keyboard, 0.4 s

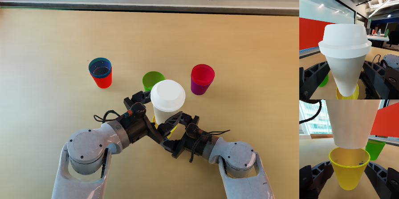R 39 770 334, -83 21 52, 53 0 85, 66. L 52 628 337, 77 21 60, 62 0 -79, 72. Camera 813, 0 87 49, 100 0 0

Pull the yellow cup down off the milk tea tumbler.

R> z12 L> x41
